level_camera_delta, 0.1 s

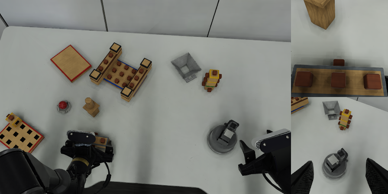R 264 668 180, -16 66 74, 95 -11 31, 63. L -169 924 244, 12 71 70, 99 0 -17, 99. Camera 943, 0 92 40, 100 0 0

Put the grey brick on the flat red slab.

R500500500500500500499 L500500501501500499497
